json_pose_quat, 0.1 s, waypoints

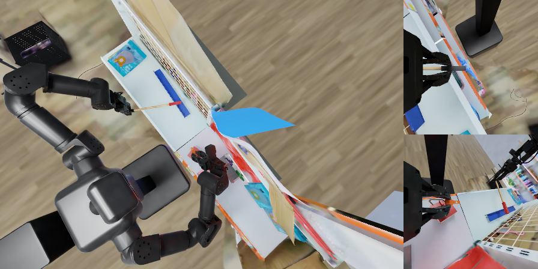R 385 -23 128, -27 61 -74, 90 -10 -41, 17. L 182 447 87, 0 0 -100, 42 91 0, 16. Camera 418 -52 1194, 6 10 -99, 84 -55 0
{"right": {"position": [0.385, -0.023, 0.128], "rotation": [0.348, -0.737, -0.574, -0.085], "gripper": 0.017}, "left": {"position": [0.182, 0.447, 0.087], "rotation": [0.001, -0.217, -0.976, 0.002], "gripper": 0.016}}

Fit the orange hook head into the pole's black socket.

{"right": {"position": [0.387, -0.008, 0.115], "rotation": [0.356, -0.738, -0.568, -0.076], "gripper": 0.000}, "left": {"position": [0.183, 0.448, 0.087], "rotation": [0.000, -0.177, -0.984, -0.001], "gripper": 0.000}}
